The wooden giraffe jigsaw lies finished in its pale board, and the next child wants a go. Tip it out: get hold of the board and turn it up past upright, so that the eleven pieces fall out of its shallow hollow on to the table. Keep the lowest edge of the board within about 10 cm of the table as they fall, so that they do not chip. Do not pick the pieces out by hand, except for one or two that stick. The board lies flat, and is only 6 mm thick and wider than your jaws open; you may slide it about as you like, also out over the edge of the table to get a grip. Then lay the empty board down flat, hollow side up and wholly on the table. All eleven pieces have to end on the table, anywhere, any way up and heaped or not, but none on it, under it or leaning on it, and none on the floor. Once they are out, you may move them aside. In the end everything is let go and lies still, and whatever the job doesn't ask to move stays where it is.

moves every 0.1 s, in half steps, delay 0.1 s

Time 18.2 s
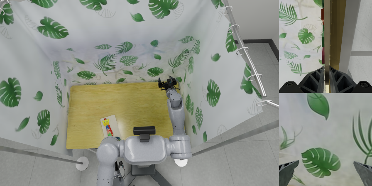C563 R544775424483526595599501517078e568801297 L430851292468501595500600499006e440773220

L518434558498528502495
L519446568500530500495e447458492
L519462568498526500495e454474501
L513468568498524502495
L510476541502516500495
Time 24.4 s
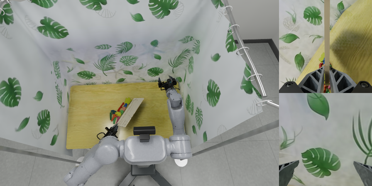C563 R544775424483526595599501517078e568801297 L446837345548513587536587467006e401767241

L552478487527510565495
L539480490508502521495
L533492491501502512495
L537498490500502516495
L541494488501502514495
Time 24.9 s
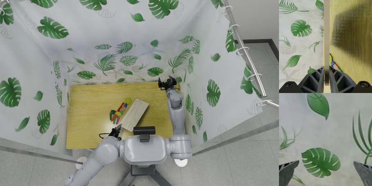C563 R544775424483526595599501517078e568801297 L456834343548520586501597477006e404766236

L529496491499500510495
L523498494499500508495
L521500496501500506495
L519500496501500506495
L516502498
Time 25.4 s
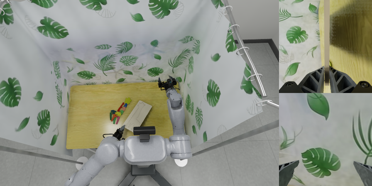C563 R544775424483526595599501517078e568801297 L462834341547524585492597477006e405765235

L514500497500500504495
L512500497499500506495e498500504
L514498497501500506495
L512500497
L506498501
